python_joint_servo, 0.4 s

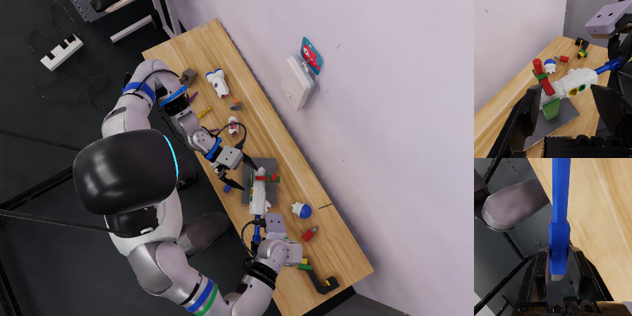R joints -48 -55 56 0 5 58 79, 207 -162 105, -33 19 -93, 88 -31 -37, 22. L joints -44 59 -87 -23 -53 -9 21, 237 20 162, 59 -70 -41, -76 -64 0, 60. Camera 148 -161 1067, 8 26 -96, 95 -30 0
right.servo_j([-0.830, -0.952, 0.984, 0.004, 0.093, 1.020, 1.378])
right.gripper.move(0.022)
left.servo_j([-0.768, 1.032, -1.515, -0.397, -0.929, -0.156, 0.358])
left.gripper.move(0.060)

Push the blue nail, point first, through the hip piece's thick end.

right.servo_j([-0.980, -0.805, 1.095, 0.090, 0.193, 1.120, 1.311])
right.gripper.move(0.000)
